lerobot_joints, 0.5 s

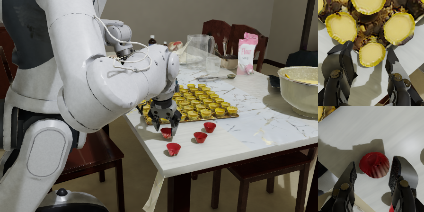R joints -77 -39 48 -125 -53 1 69, 275 -146 28, 21 27 -94, 79 -62 0, 51. L joints 97 -41 -80 -116 49 -27 -64, 296 273 35, 21 -27 -94, -79 -62 0, 44. Camera -46 -941 450, 32 87 -37, 94 -35 0
{"right_j1.pos": -77.4, "right_j2.pos": -38.7, "right_j3.pos": 48.0, "right_j4.pos": -124.7, "right_j5.pos": -52.5, "right_j6.pos": 1.4, "right_j7.pos": 69.3, "right_grip.pos": 42, "left_j1.pos": 97.2, "left_j2.pos": -41.3, "left_j3.pos": -80.3, "left_j4.pos": -116.4, "left_j5.pos": 49.4, "left_j6.pos": -26.8, "left_j7.pos": -63.8, "left_grip.pos": 36}

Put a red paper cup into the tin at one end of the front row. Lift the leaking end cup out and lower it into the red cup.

{"right_j1.pos": -77.2, "right_j2.pos": -38.5, "right_j3.pos": 48.4, "right_j4.pos": -125.6, "right_j5.pos": -52.0, "right_j6.pos": 1.6, "right_j7.pos": 70.2, "right_grip.pos": 28, "left_j1.pos": 97.2, "left_j2.pos": -41.0, "left_j3.pos": -80.5, "left_j4.pos": -116.5, "left_j5.pos": 49.0, "left_j6.pos": -27.2, "left_j7.pos": -63.8, "left_grip.pos": 27}
